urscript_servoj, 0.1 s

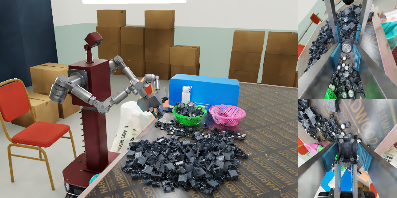R joints -32 96 54 -73 29 88 126, 529 -21 136, 45 34 -83, -87 -3 -49, 40. L joints -129 -88 134 -93 -44 63 50, 523 16 150, 34 -77 -54, -87 -3 -50, 23. Camera 1034 -1616 863, -32 88 -34, 94 34 0
servoj([-0.5509, 1.6736, 0.9422, -1.2719, 0.4991, 1.5398, 2.1972]) # right
rq_move(117) # right
servoj([-2.2466, -1.5412, 2.3332, -1.6229, -0.7706, 1.0965, 0.8783]) # left
rq_move(175) # left

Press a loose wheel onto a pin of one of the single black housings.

servoj([-0.5569, 1.6660, 0.9440, -1.2812, 0.5111, 1.5337, 2.1858]) # right
rq_move(255) # right
servoj([-2.2480, -1.5423, 2.3314, -1.6243, -0.7686, 1.0995, 0.8788]) # left
rq_move(137) # left
